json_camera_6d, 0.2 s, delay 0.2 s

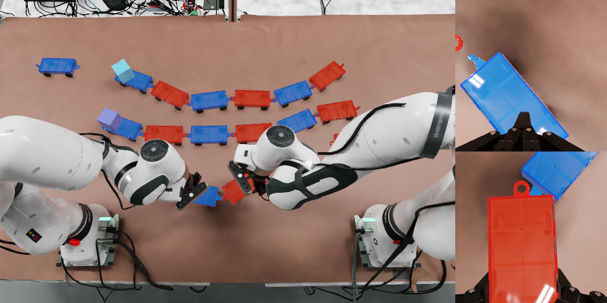R 79 114 994, -17 43 88, -52 -80 29, 72. L -134 149 993, 14 44 89, -77 61 -18, 0. Camera 1041, -1 -34 -94
{"right": {"position": [0.079, 0.114, 0.994], "rotation": [-0.838, 0.407, -0.364, -0.518, -0.804, 0.292], "gripper": 0.072}, "left": {"position": [-0.134, 0.149, 0.993], "rotation": [0.618, 0.662, -0.425, -0.774, 0.606, -0.182], "gripper": 0.000}}

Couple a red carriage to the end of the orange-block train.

{"right": {"position": [0.074, 0.112, 0.995], "rotation": [-0.859, 0.375, -0.348, -0.483, -0.819, 0.310], "gripper": 0.032}, "left": {"position": [-0.137, 0.156, 1.003], "rotation": [0.632, 0.649, -0.423, -0.765, 0.609, -0.210], "gripper": 0.000}}
